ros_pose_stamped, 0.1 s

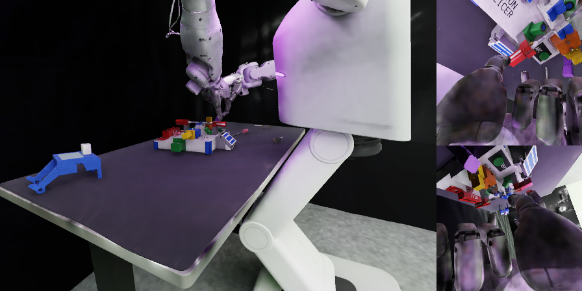R 443 -114 176, 2 57 -82, -90 -35 -26, 36, tips -41 -72 200, -38 -116 199, -18 -75 99, 1 -78 90, 19 -87 80. L 379 11 128, 16 -14 -98, 20 -96 17, 33, tips -45 75 198, -43 117 198, -17 75 101, 3 76 93, 21 82 84. Camera -30 775 243, 47 -85 -26, -88 -48 0
right_pose: {position: {x: 0.4434, y: -0.1137, z: 0.1760}, orientation: {x: -0.807, y: 0.510, z: 0.150, w: 0.258}}
right_gripper: {position: 0.0363}
right_thumb: {thumb_x: -0.0406, thumb_y: -0.0720, thumb_z: 0.2003}
right_index: {index_x: -0.0377, index_y: -0.1160, index_z: 0.1990}
right_middle: {middle_x: -0.0175, middle_y: -0.0746, middle_z: 0.0989}
right_ring: {ring_x: 0.0011, ring_y: -0.0783, ring_z: 0.0905}
right_little: {little_x: 0.0194, little_y: -0.0866, little_z: 0.0800}
left_pose: {position: {x: 0.3786, y: 0.0107, z: 0.1281}, orientation: {x: 0.988, y: 0.109, z: 0.072, w: 0.078}}
left_gripper: {position: 0.0334}
left_thumb: {thumb_x: -0.0452, thumb_y: 0.0749, thumb_z: 0.1977}
left_index: {index_x: -0.0432, index_y: 0.1169, index_z: 0.1982}
left_middle: {middle_x: -0.0166, middle_y: 0.0748, middle_z: 0.1008}
left_ring: {ring_x: 0.0027, ring_y: 0.0758, ring_z: 0.0927}
left_little: {little_x: 0.0206, little_y: 0.0825, little_z: 0.0842}

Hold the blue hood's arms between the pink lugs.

right_pose: {position: {x: 0.4434, y: -0.1136, z: 0.1760}, orientation: {x: -0.806, y: 0.511, z: 0.151, w: 0.257}}
right_gripper: {position: 0.0381}
right_index: {index_x: -0.0374, index_y: -0.1152, index_z: 0.1988}
left_pose: {position: {x: 0.3772, y: 0.0098, z: 0.1283}, orientation: {x: 0.987, y: 0.115, z: 0.066, w: 0.086}}
left_gripper: {position: 0.0358}
left_thumb: {thumb_x: -0.0449, thumb_y: 0.0756, thumb_z: 0.1974}
left_index: {index_x: -0.0429, index_y: 0.1161, index_z: 0.1979}
left_ring: {ring_x: 0.0028, ring_y: 0.0757, ring_z: 0.0928}
